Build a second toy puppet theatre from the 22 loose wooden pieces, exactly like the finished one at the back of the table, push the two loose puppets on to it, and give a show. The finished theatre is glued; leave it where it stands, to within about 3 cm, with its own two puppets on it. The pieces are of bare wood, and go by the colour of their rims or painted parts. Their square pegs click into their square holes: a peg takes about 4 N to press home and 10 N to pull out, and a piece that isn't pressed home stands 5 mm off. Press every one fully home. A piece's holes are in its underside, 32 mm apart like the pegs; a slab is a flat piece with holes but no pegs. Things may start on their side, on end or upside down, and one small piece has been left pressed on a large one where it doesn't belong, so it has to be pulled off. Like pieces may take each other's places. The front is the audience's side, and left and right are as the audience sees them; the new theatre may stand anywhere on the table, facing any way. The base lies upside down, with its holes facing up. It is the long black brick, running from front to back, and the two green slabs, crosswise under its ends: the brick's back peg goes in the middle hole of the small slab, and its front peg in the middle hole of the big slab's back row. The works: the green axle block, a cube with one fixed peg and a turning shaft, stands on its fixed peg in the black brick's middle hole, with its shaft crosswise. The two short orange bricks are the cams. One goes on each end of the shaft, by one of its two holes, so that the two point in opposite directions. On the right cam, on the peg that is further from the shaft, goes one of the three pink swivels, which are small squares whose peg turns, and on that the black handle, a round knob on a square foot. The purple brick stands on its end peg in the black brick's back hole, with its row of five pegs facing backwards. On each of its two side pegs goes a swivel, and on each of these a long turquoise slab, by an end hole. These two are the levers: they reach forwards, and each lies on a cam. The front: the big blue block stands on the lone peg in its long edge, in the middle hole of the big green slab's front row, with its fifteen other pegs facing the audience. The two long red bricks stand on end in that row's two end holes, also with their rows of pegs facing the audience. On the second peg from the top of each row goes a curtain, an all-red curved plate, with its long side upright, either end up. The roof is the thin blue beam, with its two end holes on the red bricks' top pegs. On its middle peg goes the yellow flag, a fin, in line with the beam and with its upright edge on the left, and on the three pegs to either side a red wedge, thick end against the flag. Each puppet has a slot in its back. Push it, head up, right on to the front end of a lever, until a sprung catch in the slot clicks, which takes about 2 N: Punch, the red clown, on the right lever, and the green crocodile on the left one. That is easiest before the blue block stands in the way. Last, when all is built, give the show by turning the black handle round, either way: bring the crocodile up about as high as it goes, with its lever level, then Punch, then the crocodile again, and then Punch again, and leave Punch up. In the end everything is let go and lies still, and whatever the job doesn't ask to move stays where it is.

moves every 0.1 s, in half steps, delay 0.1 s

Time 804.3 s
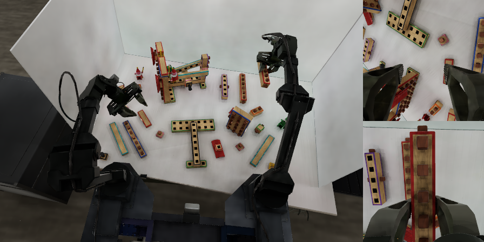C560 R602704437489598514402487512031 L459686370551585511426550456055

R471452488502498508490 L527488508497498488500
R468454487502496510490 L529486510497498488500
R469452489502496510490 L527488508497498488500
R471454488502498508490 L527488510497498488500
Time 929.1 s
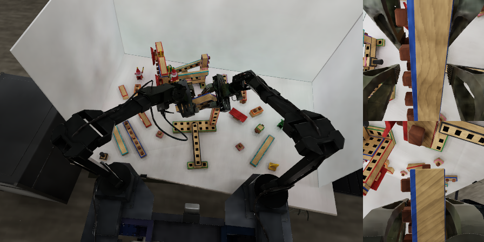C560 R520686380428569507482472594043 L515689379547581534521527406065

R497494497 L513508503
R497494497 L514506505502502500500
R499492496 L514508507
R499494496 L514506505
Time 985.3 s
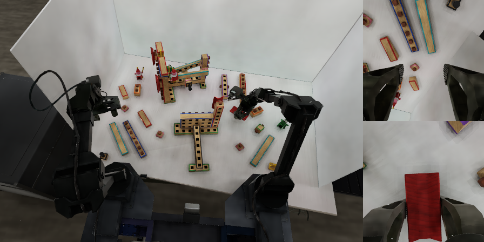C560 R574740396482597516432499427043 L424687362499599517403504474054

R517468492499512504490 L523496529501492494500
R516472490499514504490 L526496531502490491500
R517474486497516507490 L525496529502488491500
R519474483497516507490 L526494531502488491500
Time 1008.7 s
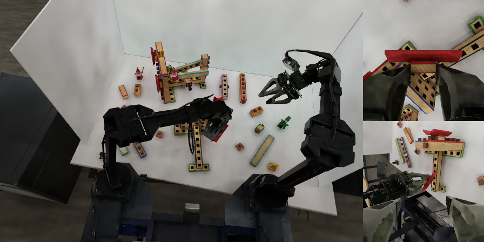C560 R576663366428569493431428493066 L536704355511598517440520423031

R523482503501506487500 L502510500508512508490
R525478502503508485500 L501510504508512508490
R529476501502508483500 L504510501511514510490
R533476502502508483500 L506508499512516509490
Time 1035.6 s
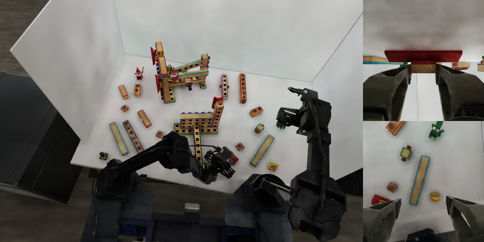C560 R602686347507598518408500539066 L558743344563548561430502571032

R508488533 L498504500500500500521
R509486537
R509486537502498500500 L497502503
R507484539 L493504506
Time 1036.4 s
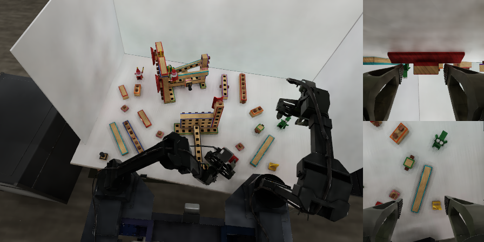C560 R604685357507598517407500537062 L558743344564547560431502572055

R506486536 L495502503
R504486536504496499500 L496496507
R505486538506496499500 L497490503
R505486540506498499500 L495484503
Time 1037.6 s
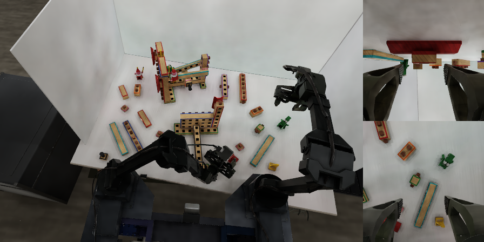C560 R605685373506598519405500532062 L557739344563548561430502571055

R499490541505496497500 L497464505
R501490541504496499500 L497466505
R503488540506496499500 L495466503
R503490540506496499500 L497464505500498502500
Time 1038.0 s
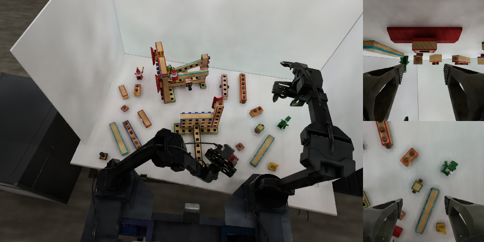C560 R605686379506598519405500531062 L557735344563548561430502571055

R501488531506498499500 L497470505
R501490531 L497470505
R500490535504496499500 L497466503
R501490539506496499500 L497462505
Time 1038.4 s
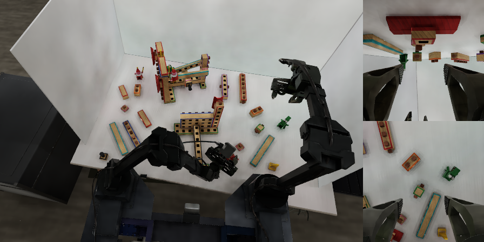C560 R605687383506598519405500530062 L557731344562549561429501571055

R499492539506496499500 L497462505
R499494539506498499500 L497462505
R495492542506496499500 L497462505
R499490541506496499500 L497462507502498500500
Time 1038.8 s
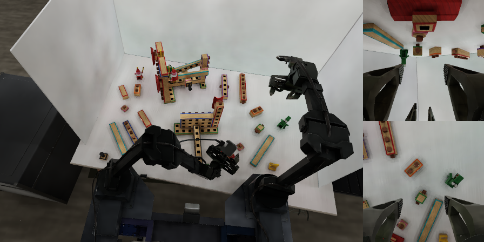C560 R605689389505598519404500528062 L558726344562549561430501571055

R501486531506498499500 L494472508
R502488528506498499500 L494468508
R499490531506498499500 L494460512
R498490537508498498500 L493458514502498500500
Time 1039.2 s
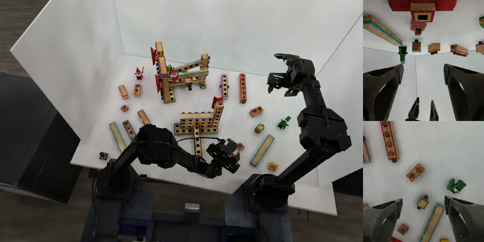C560 R605690394505598519404500527062 L558722344562549562429501570055

R496492538506498499500 L491456516
R496492538506498499500 L490456519502494500500
R498492537506498499500 L490458519
R498490535505498497500 L488460519
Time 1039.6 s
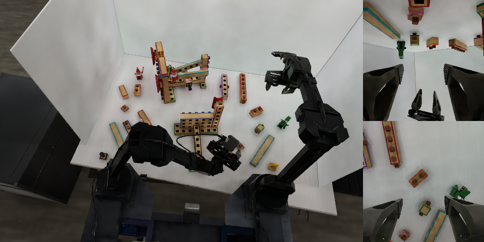C560 R604692399505598520403499526062 L557717346561549563428500570055

R499488531506498499500 L492462518
R499490531508498498500 L487466524502494500500
R499490533508498498500 L484468526502492500500
R498492535508498498500 L480470529502492501500
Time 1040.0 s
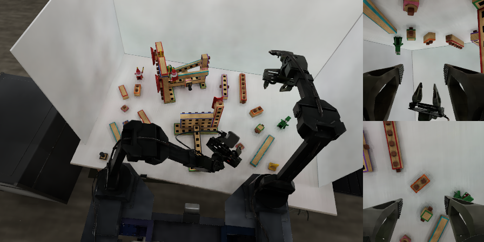C560 R603694403505598520403500524062 L556712348559549564427499568055

R495492538508496498500 L479468534502492501500
R494490536506498499500 L479468534502492500500
R496492536506498499500 L479470532500492502500
R498492535506498499500 L478472530500492502500
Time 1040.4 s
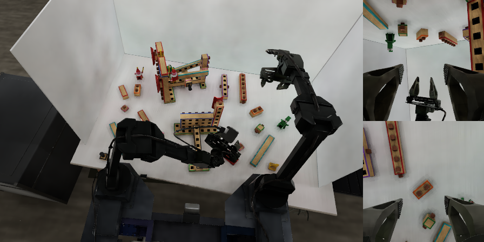C560 R602697408505598520403500523062 L553708352556549567424498565055

R497488531508498498500 L480476527502492501500
R497488530508498498500 L480478527502492500500
R495490532508496498500 L478478530502492501500
R494490534508496498500 L475478533500492502500
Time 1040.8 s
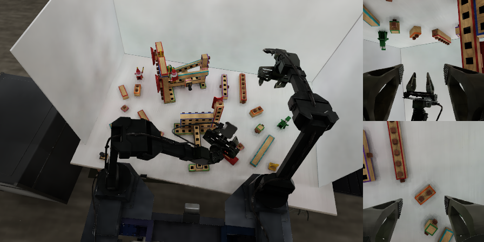C560 R601700412504598521402500522062 L551705355553549569422497562055

R496490534508498498500 L471478535502490501500
R494492534506498499500 L473480533503492503500
R496486536508498498500 L472478531503492503500
R493490532506496499500 L472478531500492502500
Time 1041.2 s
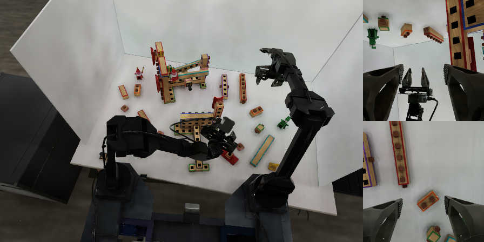C560 R600703417504598521402500520062 L548703360549550572419495559055

R495486532508498498500 L472480531502492501500
R493488530508498498500 L472484531502490501500
R495490532508498500500 L470484530501490504500
R491488533508496500500 L468484530501490504500
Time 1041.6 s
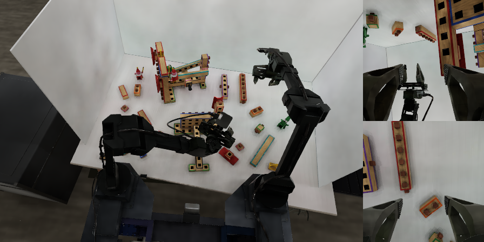C560 R598706420504598521402500519062 L544701364545550574417494555055

R491490533508496498500 L468482532503490503500
R491490533508498498500 L466484532503490503500
R492490535508498498500 L468484532501490504500
R494488534508498498500 L466488532501490504500
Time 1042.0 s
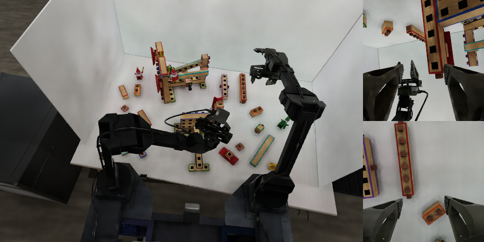C560 R597710424504598521402500518062 L540699368540551576414491550055

R495486530508498500500 L470486530500492502500
R492488529508496500500 L469486528500492502500
R493486532508498498500 L466488529501492504500
R495488530508498498500 L465490527501490504500
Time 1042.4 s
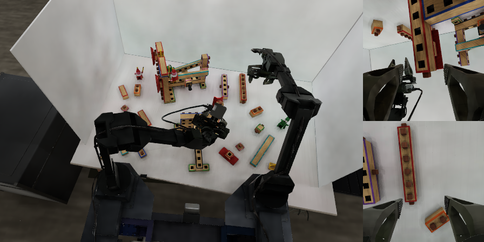C560 R595713428503598522401499517062 L536698373535552578412490546055

R491490531508496498500 L466488529501490504500
R491490531508496498500 L466490529501490504500
R493488532508498500500 L464488529501490504500
R491488533508498500500 L463490527501490504500
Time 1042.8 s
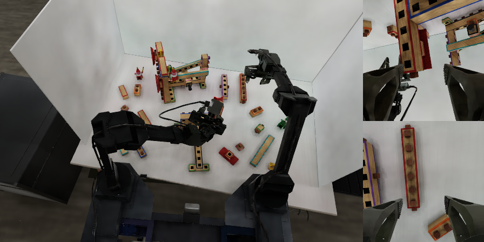C560 R593717431503598522401500515062 L531697376530552580410488542055

R491486531508498500500 L467488526501492504500
R490488529508498500500 L467488526501492504500
R490486529510498498500 L466490522501492504500
R492490529508498498500 L462490523501490504500
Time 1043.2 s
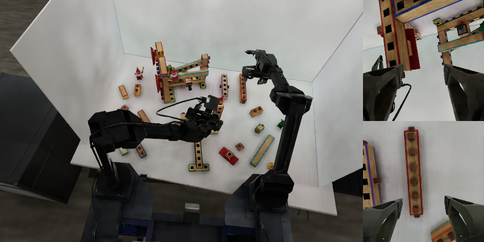C560 R592721434503598522401499514062 L527696380525553581408486538055

R490490529508498500500 L462492521499490504500
R491486531508498500500 L460490524499490504500
R493486530510498500500 L462488523501490504500
R491486531510498500500 L461490526501490504500
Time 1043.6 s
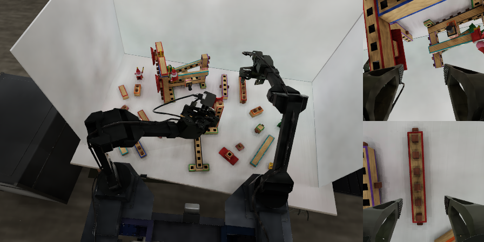C560 R590725437502597522401499513062 L522695383519554582407484533055

R492484529508498500500 L466492522499492504500
R494484526508498500500 L464490521499492504500
R497482521508500500500 L463492519499492504500
R501480520508500498500 L461490519499490504500
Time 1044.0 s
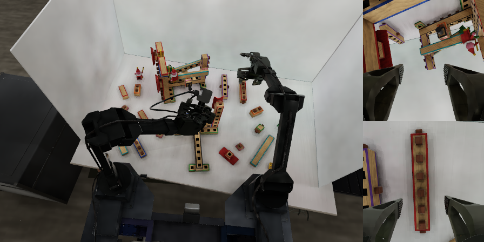C560 R588729439502597523401499512062 L517694386514555582406482529055

R501478522508500500500 L459492520499490504500
R501480522508500500500 L459492518499490504500
R503478522508500500500 L461492517499492504500
R501478522510498500500 L459492518499490504500
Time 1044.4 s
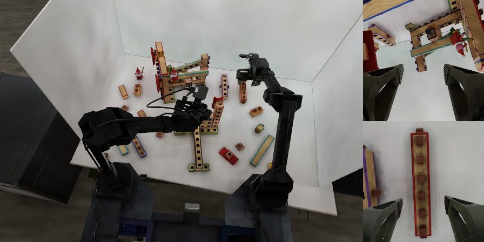C560 R588732440502597522401499512062 L511694389509556582405480524055

R503476522510500500500 L463494517499492504500
R501472520508500500500 L464492514499492502500
R502466518508498498500 L460496513497492503500
R504464516508500498500 L458494514497490505500
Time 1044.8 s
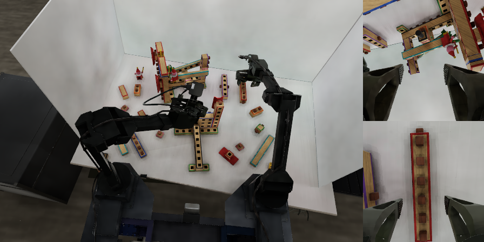C560 R588734441502597523401499512062 L506693391504558582404478520055

R501462514508500498500 L457494516497490505500
R500462516508500500500 L458494514497490505500
R501462514508500500500 L458494514497490505500
R502460516508498500500 L460494513497490503500
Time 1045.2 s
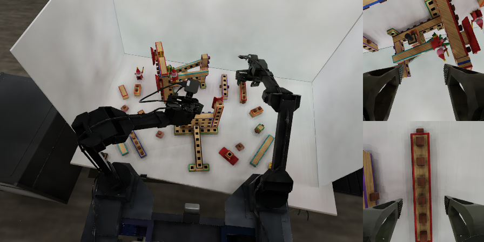C560 R588734441502597523401499512062 L500693393498559580404476515055

R503464514508500500500 L464492513499492502500
R504462516508500498500 L462492513499492502500
R502464516508498498500 L461496509497492505500
R501462514508500500500 L457498508495490505500
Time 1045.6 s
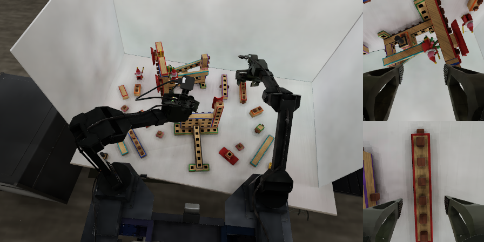C560 R588734441502597523401499512062 L495692395493561579404475511055

R503462514508500500500 L457496508497492503500
R504462516508498498500 L457496508497492503500
R503462514508500498500 L457496508497490503500
R503462514508500500500 L459496508495490505500
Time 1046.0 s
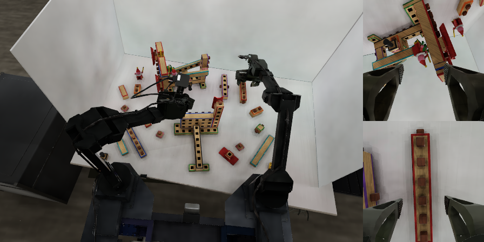C560 R588734441502597523401499512062 L489692396488563577404473507055

R501464514506498501500 L461494507497492503500
R503464514506500499500 L461494507497492503500
R507464511506500499500 L460496505495492503500
R503464514508500498500 L458498504495492503500
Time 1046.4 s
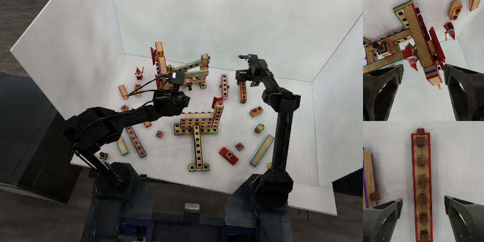C560 R588734441502597523401499512062 L483691397483564575404471503055

R504464516508500500500 L460496503495492503500
R502462516508500500500 L456498504495490503500
R501462514508498500500 L455498502495490503500
R504462516508500500500 L457496502495490503500
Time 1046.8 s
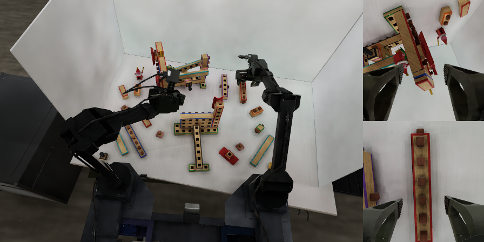C560 R588734441502597523401499512062 L477691397478567571405469499055

R506464515508500500500 L457498502495492503500
R504462516508500498500 L461498501496494501500
R505464513508500498500 L461498499494492501500
R505462513508500500500 L456500498494490501500
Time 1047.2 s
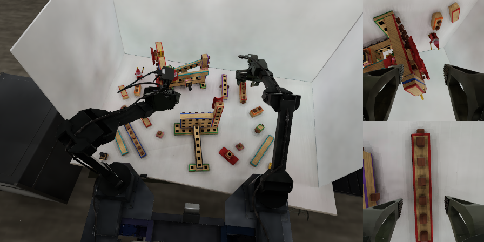C560 R588734441502597523401499512062 L471691397474569568405468496055

R503464512508500500500 L460498495494492501500
R503464514508500500500 L458500495492492502500
R503464512506500499500 L458498495492492502500
R505462511506498499500 L456500498492492502500
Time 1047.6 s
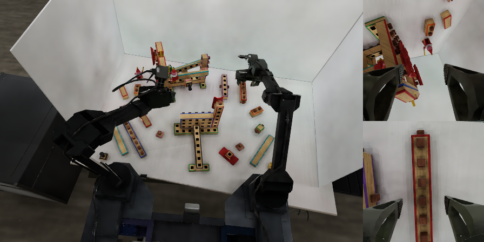C560 R588734441502597523401499512062 L465691397470571564406467493055

R503462514508500500500 L460498497494492501500
R503462514508500500500 L462500495494492501500
R503464514508500500500 L461502491492492502500
R507466511506500499500 L461500491492492502500
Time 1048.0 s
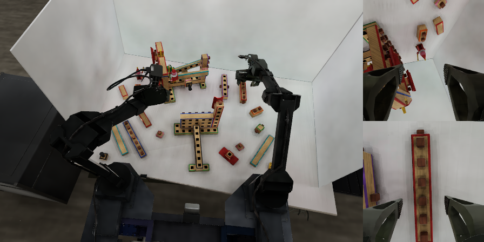C560 R588734441502597523401499512062 L460691396467574559406466490055

R503462514508500500500 L459500491494492499500
R503464512506498499500 L458502489492492500500
R503464512508498498500 L458504489492492500500
R503464514508500500500 L460500489492492500500
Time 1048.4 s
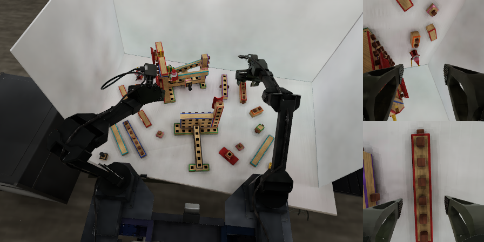C560 R588734441502597523401499512062 L454691394465576554407466488055

R501462514508500500500 L463502490492492500500
R504462509506500499500 L465498490494492499500
R505466511506498499500 L466500485493492497500
R505464511506498499500 L463504484491492498500
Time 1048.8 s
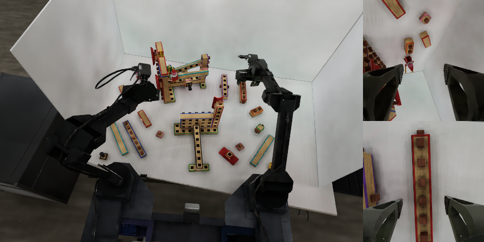C560 R588734441502597523401499512062 L448691392463579549407466485055

R505462513508500498500 L461502484491492498500
R504460516508500500500 L463504482489492498500
R503464514508500500500 L463504482489492498500
R503462514508500498500 L463504482491492498500
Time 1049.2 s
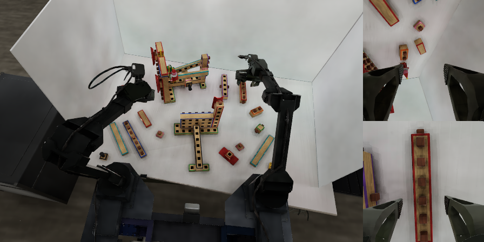C560 R588734441502597523401499512062 L443691390462582543407466483055

R503462514508498498500 L465502483491492498500
R503462514508500500500 L467504483491494496500
R503464514508500500500 L469502481491494496500
R503464514508498498500 L468500479492492494500
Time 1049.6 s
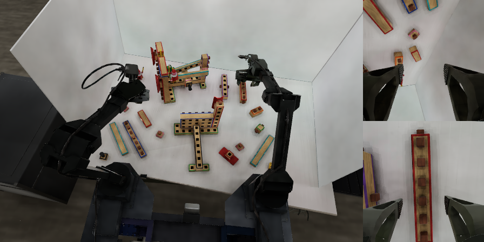C560 R588734441502597523401499512062 L438691387462585537407467481055

R505464511506498499500 L470504476490494494500
R503462512508500498500 L468504477490494494500
R503462514508500500500 L468504477490494494500
R503462514508498500500 L467502475492492494500
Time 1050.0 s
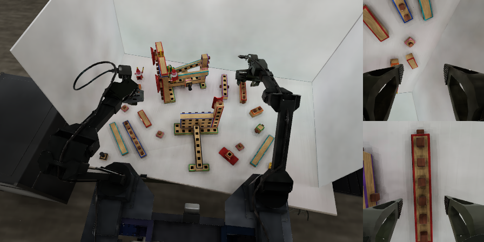C560 R588734441502597523401499512062 L433691383464588530407469480055

R503464512506500499500 L476504483493494496500
R505464511506500499500 L477504481492494494500
R503464512506500501500 L478502476491496490500
R503462514508498500500 L475500473493496489500
